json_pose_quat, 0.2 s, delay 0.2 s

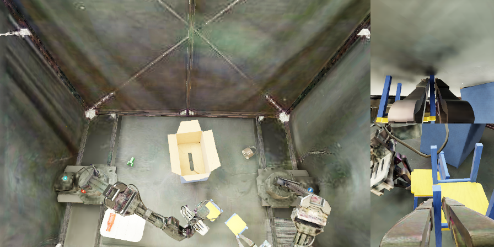R -237 -217 172, 75 61 -26, 66 -74 16, 7. L -121 -76 18, 53 -46 -71, 69 72 4, 7. Camera -234 23 1239, 44 -1 -90, 2 -100 1
{"right": {"position": [-0.237, -0.217, 0.172], "rotation": [0.157, -0.723, -0.328, -0.588], "gripper": 0.007}, "left": {"position": [-0.121, -0.076, 0.018], "rotation": [0.358, 0.350, 0.857, -0.124], "gripper": 0.007}}

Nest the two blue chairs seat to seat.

{"right": {"position": [-0.255, -0.208, 0.170], "rotation": [0.214, -0.718, -0.309, -0.587], "gripper": 0.000}, "left": {"position": [-0.121, -0.077, 0.020], "rotation": [0.357, 0.351, 0.856, -0.127], "gripper": 0.000}}
